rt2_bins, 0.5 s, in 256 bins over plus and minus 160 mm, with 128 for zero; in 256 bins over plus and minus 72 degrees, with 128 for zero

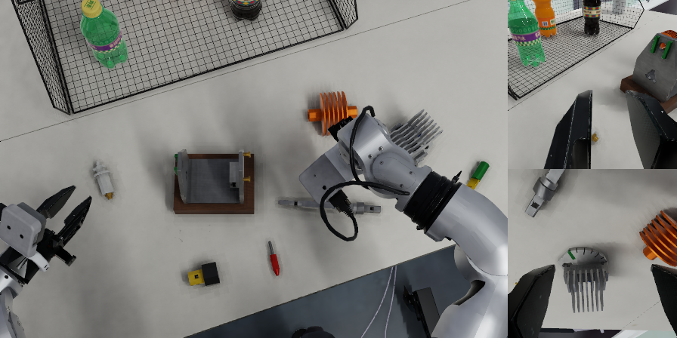R 345 -183 98, 18 -20 -96, 89 46 8, 71. L 345 223 126, 72 -67 -20, -68 -73 0, 24. Camera 87 22 917, 31 -5 -95, -17 -99 0

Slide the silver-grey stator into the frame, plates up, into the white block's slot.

0 132 101 121 112 128 128 33 128 127 129 128 128 128 180
